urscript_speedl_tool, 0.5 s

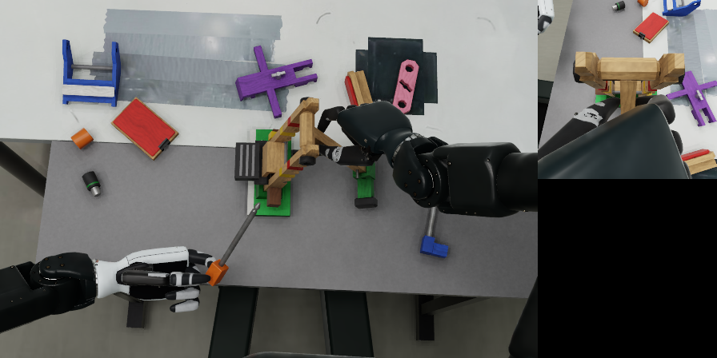R 73 947 319, -69 73 3, 2 -2 100, 15, tips -12 77 195, -5 112 194, -15 81 136, -37 91 130, -58 103 126. L -79 970 120, 86 -51 -3, 48 79 39, 19, tips 18 63 195, 27 136 187, 33 95 136, 54 101 128, 77 112 122. Camera 1140, 0 96 26, 100 0 0

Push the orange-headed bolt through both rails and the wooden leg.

speedl(in_tool([0.000, 0.000, 0.000, 0.00, 0.00, 0.00]), a=5) # right
rq_move(255) # right
set_thumb([0.000, 0.000, 0.000]) # right
set_index([0.000, 0.000, 0.000]) # right
set_middle([0.000, 0.000, 0.000]) # right
set_ring([0.000, 0.000, 0.000]) # right
set_little([0.000, 0.000, 0.000]) # right
speedl(in_tool([0.039, 0.012, 0.184, 0.68, -1.04, -0.79]), a=5) # left
rq_move(255) # left
set_thumb([0.000, 0.000, 0.000]) # left
set_index([0.000, 0.000, 0.000]) # left
set_middle([0.000, 0.000, 0.000]) # left
set_ring([0.000, 0.000, 0.000]) # left
set_little([0.000, 0.000, 0.000]) # left
